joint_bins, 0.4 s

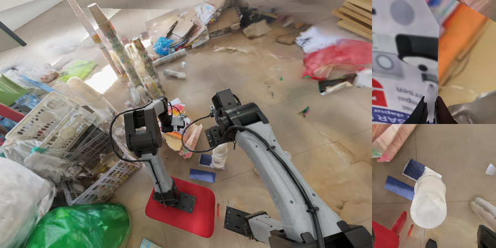R joints 32 88 85 -71 -1 0, 271 5 446, 22 15 -96, 54 -84 -1, 89. L joints 23 120 79 -51 -1 90, 340 318 234, -4 1 -100, -92 -38 3, 8. Camera 35 -1 964, 43 28 -86, 29 -94 -16

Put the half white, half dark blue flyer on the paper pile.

128 128 128 128 128 128 235 128 128 128 128 129 128 0
